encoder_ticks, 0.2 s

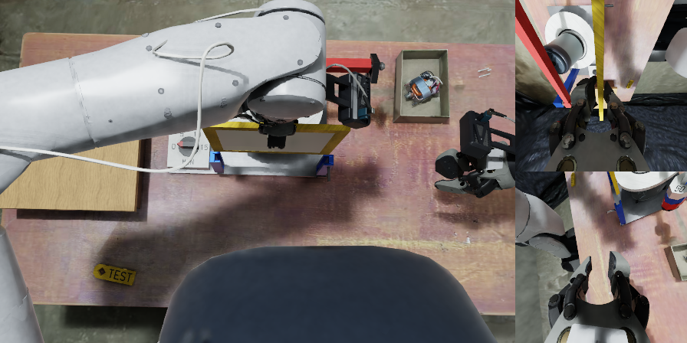R joints 40 -69 -114 -90 -28 -48 -68, 330 -288 244, -12 76 -64, 89 -20 -40, 30. L joints -32 -77 16 -89 -19 -19 -78, 378 1 369, 0 0 -100, -100 0 0, 10. Camera 188 23 1067, 17 0 -98, 3 -100 0
2509,1263,753,1025,1729,1500,1274,30,1684,1171,2230,1034,1833,1826,1158,10

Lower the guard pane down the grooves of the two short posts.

2509,1263,753,1025,1729,1500,1274,30,1696,1162,2235,1053,1826,1813,1156,0
